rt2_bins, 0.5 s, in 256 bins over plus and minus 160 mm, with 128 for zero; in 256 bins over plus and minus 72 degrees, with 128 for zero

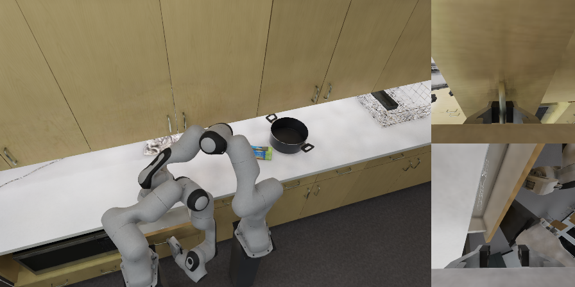R 218 225 71, -60 46 -65, -79 -43 43, 38. L 112 145 -115, 88 47 -5, -6 1 -100, 8. Camera -616 84 1541, 62 -18 -76, -28 -96 0

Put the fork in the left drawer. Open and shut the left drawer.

0 154 91 155 168 92 155 0 140 128 127 128 128 128 255
